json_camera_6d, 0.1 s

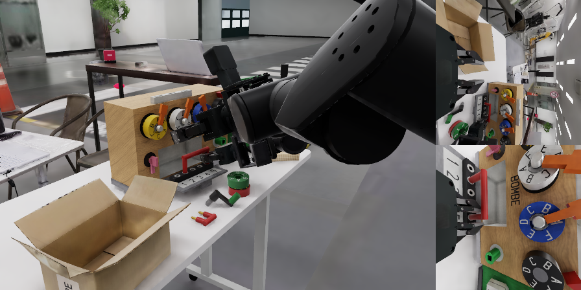R -32 39 1147, -69 16 70, 66 -26 71, 26. L -68 -23 739, -73 22 65, 59 -27 76, 37. Camera 500, 0 -94 -33
{"right": {"position": [-0.032, 0.039, 1.147], "rotation": [-0.294, -0.953, -0.074, 0.658, -0.258, 0.708], "gripper": 0.026}, "left": {"position": [-0.068, -0.023, 0.739], "rotation": [-0.340, -0.938, -0.065, 0.593, -0.267, 0.760], "gripper": 0.037}}

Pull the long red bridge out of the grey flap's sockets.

{"right": {"position": [-0.033, 0.039, 1.146], "rotation": [-0.293, -0.954, -0.067, 0.657, -0.252, 0.710], "gripper": 0.000}, "left": {"position": [-0.068, -0.023, 0.739], "rotation": [-0.340, -0.938, -0.064, 0.593, -0.267, 0.760], "gripper": 0.038}}
